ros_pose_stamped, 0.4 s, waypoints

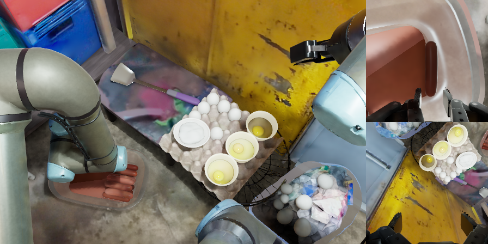R 371 -264 727, 48 -1 -88, -2 100 -2, 87. L 466 369 59, 7 12 -99, 48 86 14, 36. Camera -17 16 1232, 46 -3 -89, -4 -100 1
right_pose: {position: {x: 0.3713, y: -0.2636, z: 0.7275}, orientation: {x: -0.013, y: 0.969, z: -0.007, w: 0.245}}
right_gripper: {position: 0.0871}
left_pose: {position: {x: 0.4662, y: 0.3690, z: 0.0589}, orientation: {x: 0.252, y: 0.965, z: 0.066, w: 0.021}}
left_gripper: {position: 0.0359}

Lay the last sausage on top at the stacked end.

right_gripper: {position: 0.0872}
left_pose: {position: {x: 0.4597, y: 0.3743, z: 0.0436}, orientation: {x: 0.252, y: 0.965, z: 0.066, w: 0.020}}
left_gripper: {position: 0.0283}
